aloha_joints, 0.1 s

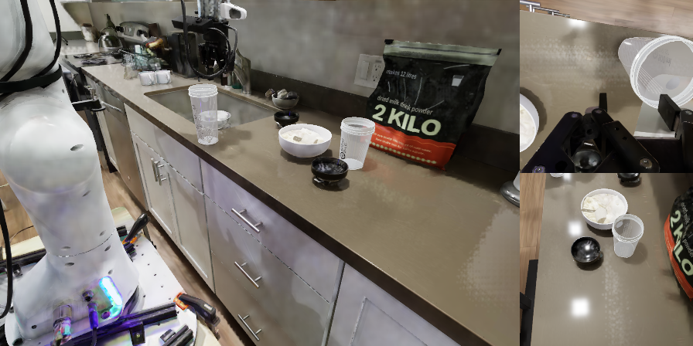R joints 1 -3 28 -118 5 118 21, 474 281 214, 1 7 -100, -12 99 6, 60. Camera -2 -502 415, 55 66 -51, 77 -64 0
[0.013, -0.056, 0.494, -2.055, 0.085, 2.057, 0.367, 0.69]

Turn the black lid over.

[-0.045, -0.163, 0.335, -2.208, 0.303, 2.151, -0.195, 0.65]
